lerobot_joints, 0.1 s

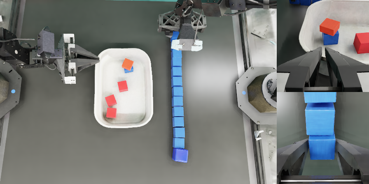R joints -35 15 23 0 52 -125, 215 -161 30, 0 0 -100, -1 100 0, 29. L joints 27 15 69 22 -70 -3, 97 118 75, 10 -97 -24, -99 -11 1, 0. Camera -137 -4 677, 21 -3 -98, 1 -100 4
{"right_j1.pos": -35.1, "right_j2.pos": 15.0, "right_j3.pos": 22.9, "right_j4.pos": -0.2, "right_j5.pos": 51.9, "right_j6.pos": -125.3, "right_grip.pos": 51, "left_j1.pos": 27.2, "left_j2.pos": 14.6, "left_j3.pos": 68.9, "left_j4.pos": 22.3, "left_j5.pos": -70.4, "left_j6.pos": -3.4, "left_grip.pos": 0}

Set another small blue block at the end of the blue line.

{"right_j1.pos": -34.6, "right_j2.pos": 15.6, "right_j3.pos": 23.7, "right_j4.pos": -0.3, "right_j5.pos": 50.5, "right_j6.pos": -124.3, "right_grip.pos": 82, "left_j1.pos": 27.3, "left_j2.pos": 15.0, "left_j3.pos": 68.7, "left_j4.pos": 23.1, "left_j5.pos": -69.5, "left_j6.pos": -3.5, "left_grip.pos": 0}
